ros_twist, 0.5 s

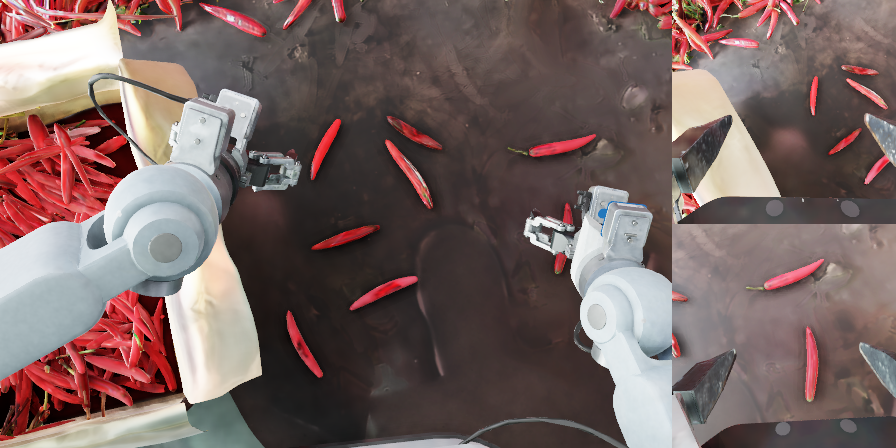R 315 -360 120, 48 -11 -87, -24 -97 -1, 101. L 424 52 294, 46 -21 -86, -42 -91 0, 101. Camera 167 -20 1242, 15 -2 -99, -11 -99 0

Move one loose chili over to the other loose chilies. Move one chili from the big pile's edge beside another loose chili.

right_twist: {linear: {x: -0.025, y: -0.012, z: -0.028}, angular: {x: 0.02, y: 0.12, z: -0.13}}
right_gripper: {position: 0.101}
left_twist: {linear: {x: 0.037, y: -0.078, z: -0.086}, angular: {x: 0.06, y: 0.14, z: -0.07}}
left_gripper: {position: 0.101}
